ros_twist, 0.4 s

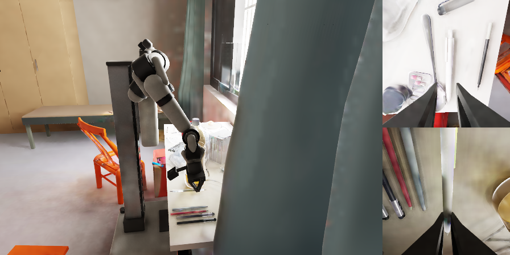R 181 -469 62, 12 4 -99, 4 100 4, 8. L 156 403 62, 1 -2 -100, -100 9 -2, 24. Camera 46 -1248 614, 13 93 -34, 99 -14 0

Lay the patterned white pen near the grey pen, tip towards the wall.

right_twist: {linear: {x: -0.002, y: 0.008, z: -0.030}, angular: {x: 0.05, y: 0.02, z: 0.04}}
right_gripper: {position: 0.000}
left_twist: {linear: {x: -0.002, y: 0.007, z: -0.014}, angular: {x: 0.00, y: 0.00, z: 0.00}}
left_gripper: {position: 0.024}
